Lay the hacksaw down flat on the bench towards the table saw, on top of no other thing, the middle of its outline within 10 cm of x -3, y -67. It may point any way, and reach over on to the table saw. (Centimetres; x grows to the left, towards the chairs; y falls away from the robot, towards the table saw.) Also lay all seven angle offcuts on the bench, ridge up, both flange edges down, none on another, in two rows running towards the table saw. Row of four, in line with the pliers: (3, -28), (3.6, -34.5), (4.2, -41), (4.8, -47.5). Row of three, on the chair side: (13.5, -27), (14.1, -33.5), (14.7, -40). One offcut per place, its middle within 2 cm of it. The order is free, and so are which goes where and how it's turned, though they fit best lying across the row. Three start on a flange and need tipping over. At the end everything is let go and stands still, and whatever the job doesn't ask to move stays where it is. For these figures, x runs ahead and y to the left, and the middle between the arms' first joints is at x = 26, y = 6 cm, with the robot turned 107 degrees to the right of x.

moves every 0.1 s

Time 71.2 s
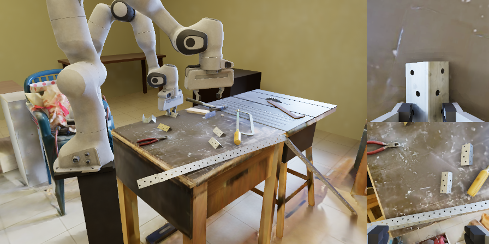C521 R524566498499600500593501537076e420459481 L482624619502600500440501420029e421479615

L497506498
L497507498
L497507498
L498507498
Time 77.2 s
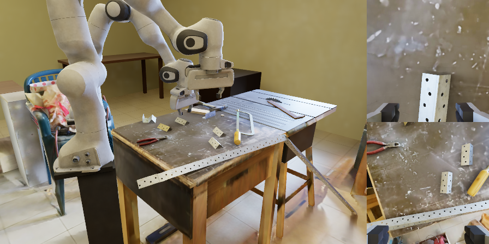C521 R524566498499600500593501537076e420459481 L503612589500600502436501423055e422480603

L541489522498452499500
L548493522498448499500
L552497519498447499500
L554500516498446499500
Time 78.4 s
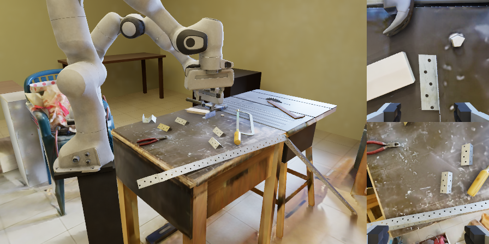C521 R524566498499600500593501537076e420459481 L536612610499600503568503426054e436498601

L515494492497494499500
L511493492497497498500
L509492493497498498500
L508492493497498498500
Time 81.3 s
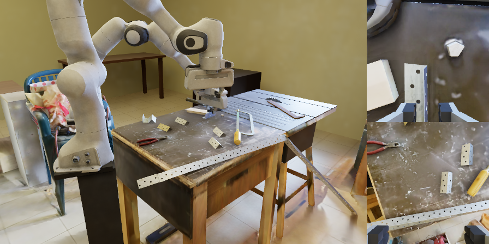C521 R524566498499600500593501537076e420459481 L541619609500600500570500429022e440506600

hold
hold
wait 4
L499500500500500500478
L499500500500500500478
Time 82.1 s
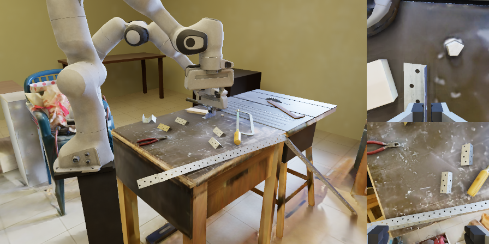C521 R524566498499600500593501537076e420459481 L541619609500600500570500429004e440506600

L499500500500500500493
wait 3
L499493500
L499485500
L495469495500504500499
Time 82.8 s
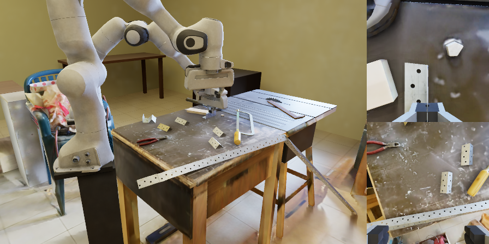C521 R524566498499600500593501537076e420459481 L542618609500600500570500429001e440505600

L490454490500508500499
L474457470500522501499
L456466452501534502499
L441479436500544501499
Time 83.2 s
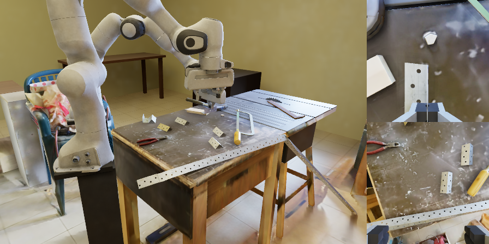C521 R524566498499600500593501537076e420459481 L538609600501600498552497415001e435498600

L433489429499549499499
L430493428489552497499
L430493430480553497499
L431491434470553500499
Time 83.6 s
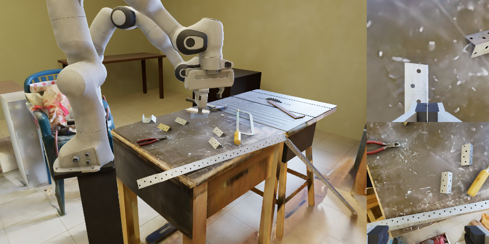C521 R524566498499600500593501537076e420459481 L520609575499599484500484401001e428488599

L435489438465551504499
L437490440463550510499
L439491437464551515499
L448493440469545518499
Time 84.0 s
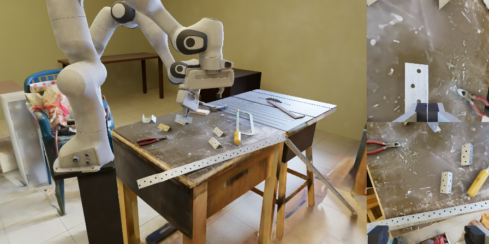C521 R524566498499600500593501537076e420459481 L499606556472586458455449426001e428486608

L458498443473540519499
L479507459481526514499
L494516476488515509499
L503524491494507505499
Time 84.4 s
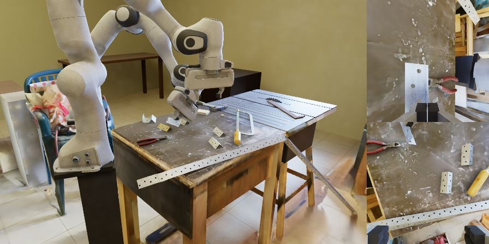C521 R524566498499600500593501537076e420459481 L489607543450573453446431451001e433492609

L505526499498504503499
L505522501500503503499
L505518502
L506513503
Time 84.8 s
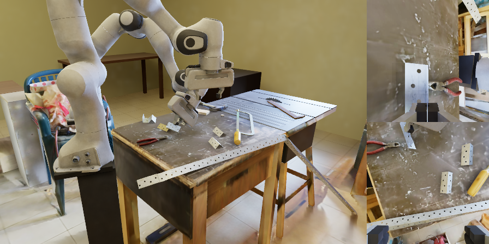C521 R524566498499600500593501537076e420459481 L489612542448570451447429454001e436497609

L506508503
L505506504
L505505504
L504505504
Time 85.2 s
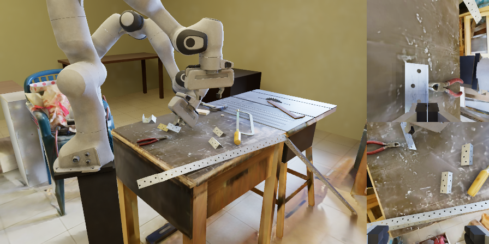C521 R524566498499600500593501537076e420459481 L489613542448570451447428454001e436498609

L504505504
L504504503
L503503501
L501502499
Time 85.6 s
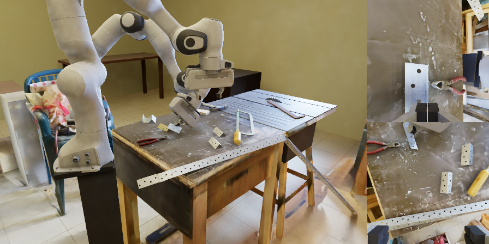C521 R524566498499600500593501537076e420459481 L491614544447571453446429454001e437499609

hold
hold
hold
L500498501
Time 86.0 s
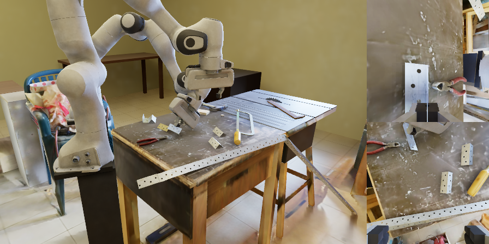C521 R524566498499600500593501537076e420459481 L490615543446571454446429454001e437500609

L500498502
L500498501
L499499501
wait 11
L499503501
L499507501
L499513501
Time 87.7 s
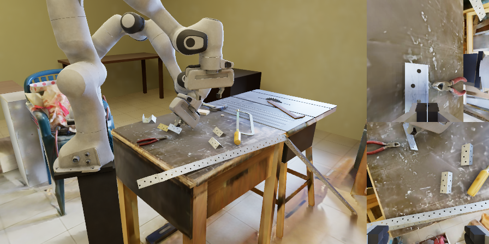C521 R524566498499600500593501537076e420459481 L491615543446571454447429454001e437500609

L500519501500499499499
L501523501
L503526500
L504525500
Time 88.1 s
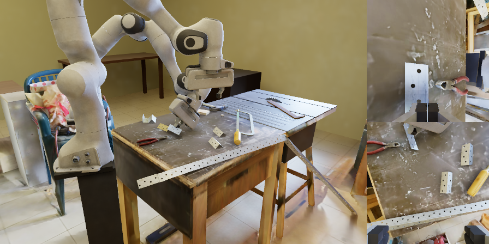C521 R524566498499600500593501537076e420459481 L490616544446571454447429453001e438500609

L505526501
L506526502
L507526503
L508526504500500498499
L510526505
L511526506
L512526507501500497499
L512524507501500496499
L511523507502500496499
